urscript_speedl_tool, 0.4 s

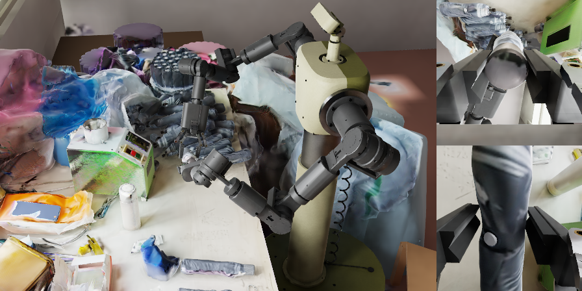R -111 1116 1554, -15 84 -52, -98 -20 -5, 47. L -92 1056 1431, -14 47 87, -95 18 -25, 31. Camera 1315, 0 56 83, 100 0 0

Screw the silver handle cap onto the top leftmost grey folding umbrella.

speedl(in_tool([0.000, 0.000, 0.000, 0.00, 0.00, 0.00]), a=5) # right
rq_move(245) # right
speedl(in_tool([0.000, 0.001, 0.060, 0.00, 0.00, -0.01]), a=5) # left
rq_move(255) # left
